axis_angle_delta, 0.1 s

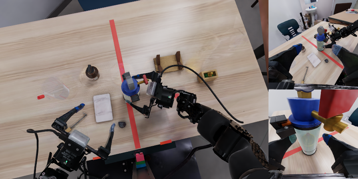R 300 -8 76, 45 87 -18, 89 -46 2, 79. L 216 100 211, 72 -65 -22, -69 -71 -14, 93. Camera 148 15 779, 21 -5 -98, -21 -98 1

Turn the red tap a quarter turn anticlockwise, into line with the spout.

right position: -0.5 -0.1 -0.7; rotation: -0.65 0.76 0.04 1.6; gripper: 8.4
left position: 0.9 -2.7 -4.6; rotation: -0.97 0.00 -0.24 4.1
